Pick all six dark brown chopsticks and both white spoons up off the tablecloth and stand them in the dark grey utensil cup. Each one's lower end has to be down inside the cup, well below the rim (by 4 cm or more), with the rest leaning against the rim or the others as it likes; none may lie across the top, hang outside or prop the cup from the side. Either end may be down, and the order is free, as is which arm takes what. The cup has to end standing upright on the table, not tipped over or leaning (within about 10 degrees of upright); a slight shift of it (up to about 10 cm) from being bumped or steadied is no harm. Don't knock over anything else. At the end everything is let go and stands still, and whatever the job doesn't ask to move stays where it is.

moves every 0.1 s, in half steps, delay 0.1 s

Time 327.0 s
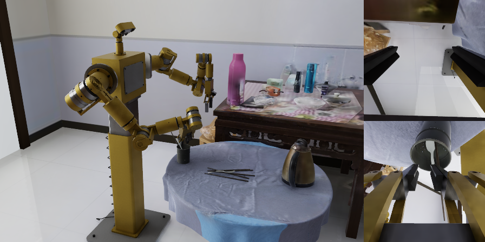C520 R503702701490575566409519464023e453656626 L547688808500600500467500406092e533642851

R504490488
R511482477
R529474458496500495511
R543466442492498490511
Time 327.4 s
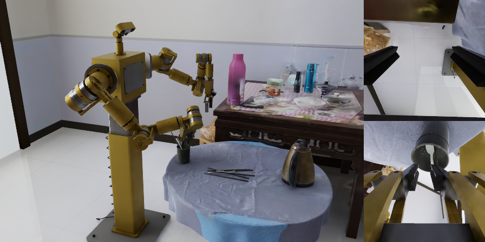C520 R506700696490576564409519464027e454654624 L547688808500600500467500406092e533642851

R566482436476494468511
R583502434459488451505
R582514439452484449505
R580518446448482451500
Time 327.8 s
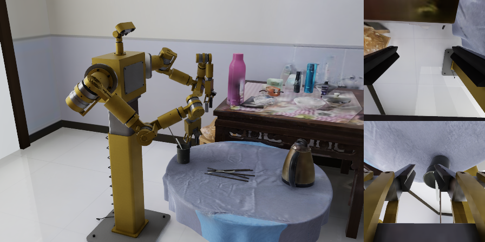C520 R521699683510590543420533450037e458649621 L547688808500600500467500406092e533642851

R577518449444480456500
R576518451443478459500
R574520456443478465500
R568528459442482470500
